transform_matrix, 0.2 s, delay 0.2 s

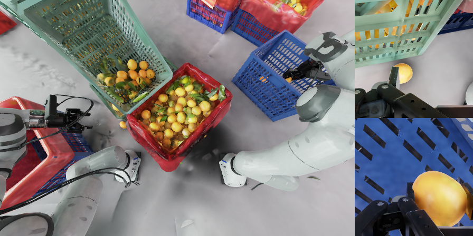R 565 -720 216, 0 13 -99, 7 99 13, 50. L 223 506 299, 20 -62 -76, -85 -49 19, 87. Camera 67 -2 915, 29 3 -96, 3 -100 -2
right matrix: -0.997 0.075 -0.003 0.565 0.074 0.989 0.129 -0.720 0.013 0.128 -0.992 0.216; gripper: 0.050
left matrix: 0.487 -0.851 0.195 0.223 -0.608 -0.491 -0.624 0.506 0.627 0.185 -0.756 0.299; gripper: 0.087

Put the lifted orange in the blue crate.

right matrix: -0.997 0.071 -0.002 0.573 0.070 0.989 0.128 -0.741 0.011 0.127 -0.992 0.164; gripper: 0.011
left matrix: 0.502 -0.843 0.195 0.238 -0.601 -0.502 -0.622 0.500 0.622 0.195 -0.758 0.235; gripper: 0.088
